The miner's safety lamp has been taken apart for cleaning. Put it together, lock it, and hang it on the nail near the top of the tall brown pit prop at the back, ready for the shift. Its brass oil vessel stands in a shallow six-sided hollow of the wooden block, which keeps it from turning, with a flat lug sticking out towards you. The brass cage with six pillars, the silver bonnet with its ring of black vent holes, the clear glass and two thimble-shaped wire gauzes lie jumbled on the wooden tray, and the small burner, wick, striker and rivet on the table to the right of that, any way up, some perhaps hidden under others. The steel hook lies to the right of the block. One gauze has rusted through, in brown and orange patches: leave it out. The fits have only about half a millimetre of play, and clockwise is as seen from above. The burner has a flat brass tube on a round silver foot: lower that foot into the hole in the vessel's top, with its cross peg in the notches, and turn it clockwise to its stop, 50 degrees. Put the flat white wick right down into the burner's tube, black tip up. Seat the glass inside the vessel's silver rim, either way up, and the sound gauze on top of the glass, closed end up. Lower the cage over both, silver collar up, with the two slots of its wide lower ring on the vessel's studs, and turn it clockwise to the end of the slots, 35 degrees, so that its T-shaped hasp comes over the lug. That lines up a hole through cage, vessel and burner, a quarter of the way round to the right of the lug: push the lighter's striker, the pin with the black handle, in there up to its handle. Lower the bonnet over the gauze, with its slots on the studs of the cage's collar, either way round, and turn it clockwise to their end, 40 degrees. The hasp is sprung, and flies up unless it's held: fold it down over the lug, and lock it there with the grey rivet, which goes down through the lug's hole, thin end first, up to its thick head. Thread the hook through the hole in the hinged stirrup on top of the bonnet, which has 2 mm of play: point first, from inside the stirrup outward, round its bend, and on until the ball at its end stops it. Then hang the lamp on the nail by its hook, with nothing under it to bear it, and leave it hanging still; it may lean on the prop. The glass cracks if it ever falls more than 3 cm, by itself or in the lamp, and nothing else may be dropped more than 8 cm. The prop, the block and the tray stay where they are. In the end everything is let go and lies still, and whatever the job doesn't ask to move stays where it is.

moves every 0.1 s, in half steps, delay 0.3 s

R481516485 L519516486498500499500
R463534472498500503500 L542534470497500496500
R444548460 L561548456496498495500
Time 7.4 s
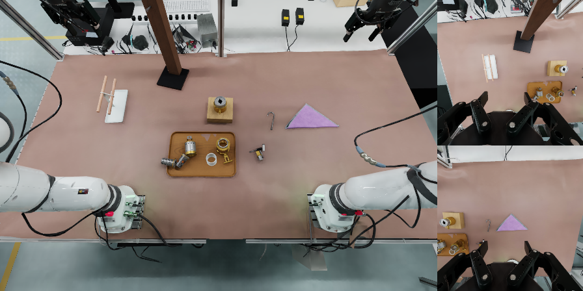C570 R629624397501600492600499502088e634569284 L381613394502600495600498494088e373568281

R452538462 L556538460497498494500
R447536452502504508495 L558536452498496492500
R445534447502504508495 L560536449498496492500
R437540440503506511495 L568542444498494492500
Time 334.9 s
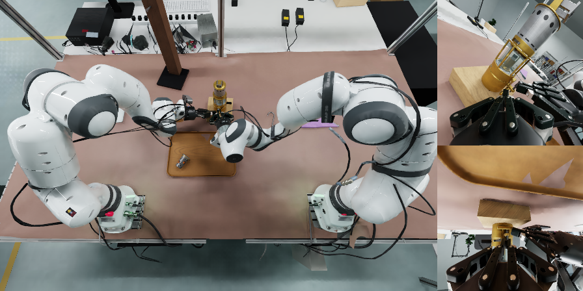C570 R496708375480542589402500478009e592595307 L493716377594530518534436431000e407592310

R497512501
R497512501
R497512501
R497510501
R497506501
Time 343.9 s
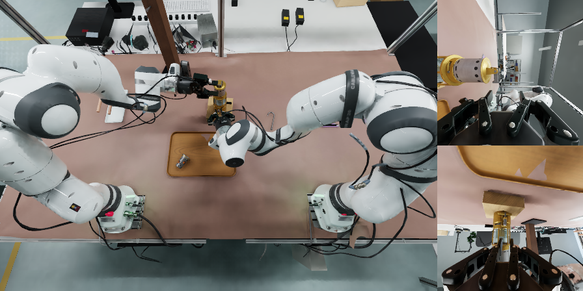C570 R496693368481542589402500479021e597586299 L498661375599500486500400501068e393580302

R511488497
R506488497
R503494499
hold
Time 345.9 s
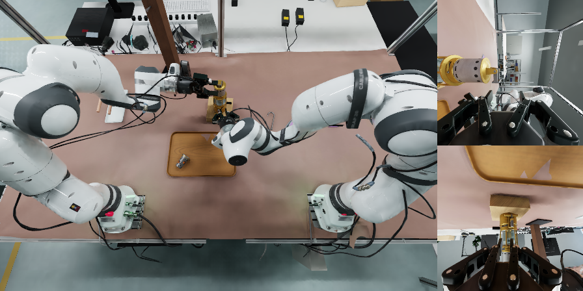C570 R505695369489547588401493491021e599584297 L498661375599500486500400501068e393580302

R638512519479574541500e531470474
R647510511481582547500e535466469
R652508502484590550500e539464467
R652506493486598554500e542464466
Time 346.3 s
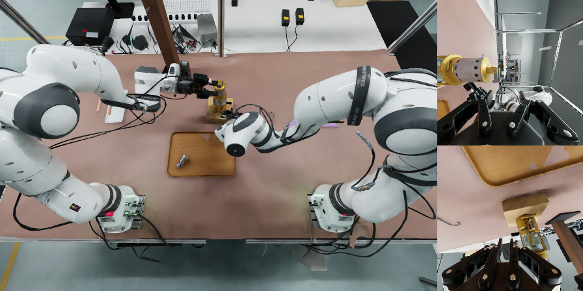C570 R521702374509558581406478526021e601582297 L498661375599500486500400501068e393580302

R650506485490606556500e543464464
R642504478491612557500e545466463
R634502473495616559500e545466463
R620498468498620558500e546468462
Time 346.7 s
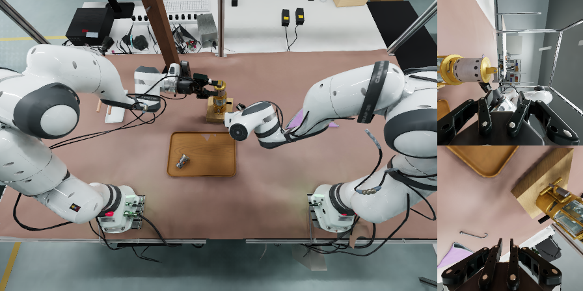C570 R543705374529571564440461570021e605579294 L498661375599500486500400501068e393580302

R608494466500622557500e547468460
R593490465501624556500e547470460
R578488466502624554500e547472460
R568484469504622550500e546474459
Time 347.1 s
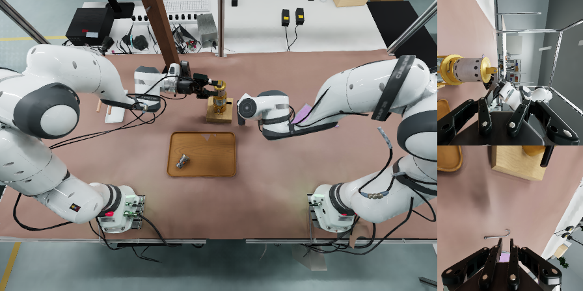C570 R560707371539584539507456589021e611575291 L498661375599500486500400501068e393580302

R557480472503620548500e546476459
R548478476503616545500e544478458
R540476481502610542500e541480459
R533474486502602538500e538482460
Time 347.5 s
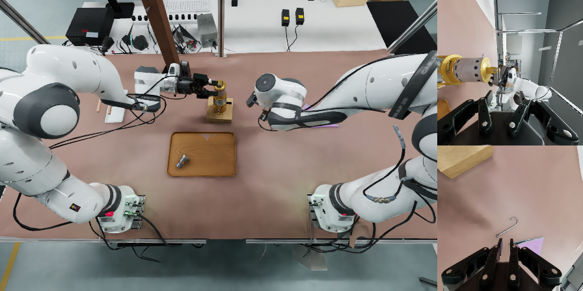C570 R569705368533593517565465568021e616573287 L498661375599500486500400501068e393580302

R528474490500594532500e535484462
R524476490500584530500e531486465
R520478493498574524500e527488467
R519480495497560521500e524490472
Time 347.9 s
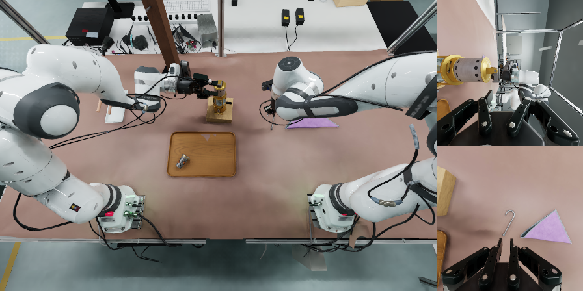C570 R573702367516599503597483519021e621570283 L498661375599500486500400501068e393580302

R516484493498546515500e521492475
R514488492499530511500e516494479
R510492490500516504500e511494483
R507496488501508503500
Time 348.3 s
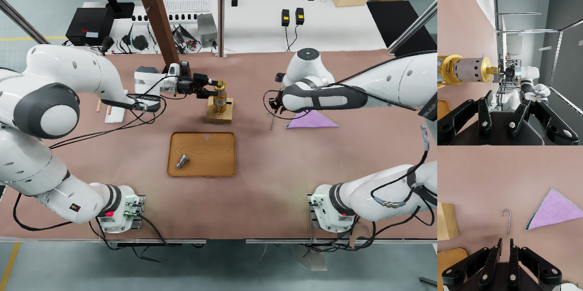C570 R575699367503600498598497481021e624569281 L498661375599500486500400501068e393580302

R505498487
R503498486
R504498484
R503496486
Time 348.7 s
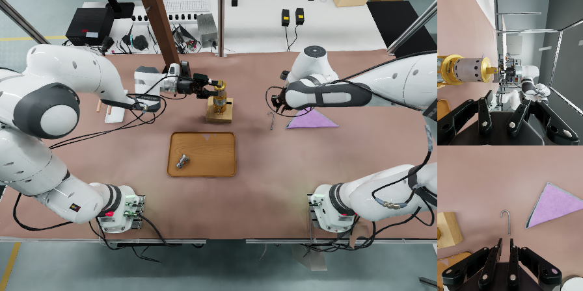C570 R576698368500600498596500471021e625569280 L498661375599500486500400501068e393580302

R503496490
R500498496
hold
hold
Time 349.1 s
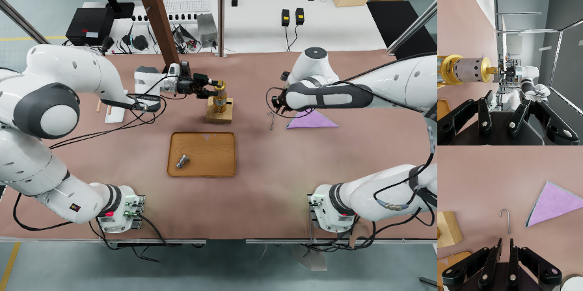C570 R576698366499600498596500471021e625568278 L498661375599500486500400501068e393580302

hold
hold
hold
hold
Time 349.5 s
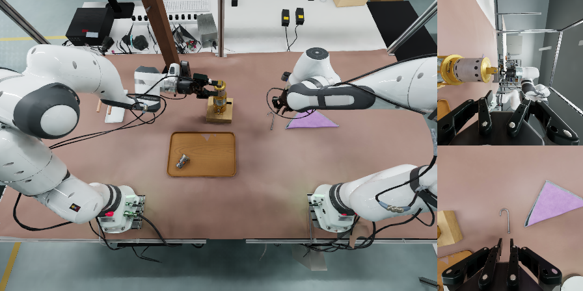C570 R576698366499600498596500471021e626568278 L498661375599500486500400501068e393580302

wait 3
R498532503
R498562503
R499576502
R499592502
R499594502497498498500
R498586503
R498562503
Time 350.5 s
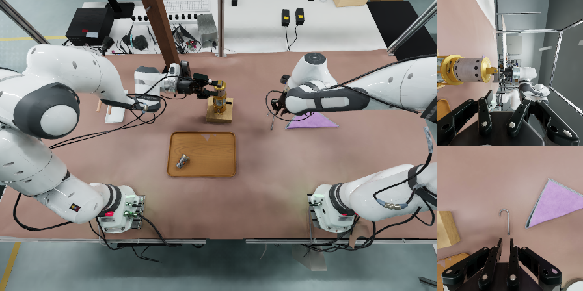C570 R576704366499600499596501471021e624569281 L498661375599500486500400501068e393580302

R498550503
R497540505
R497536505
R497534505
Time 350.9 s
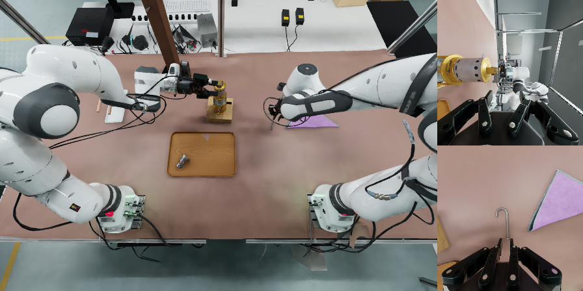C570 R576717366499600497596500471021e620572289 L498661375599500486500400501068e393580302

R497532505
R498530503
R498528503
R497526505
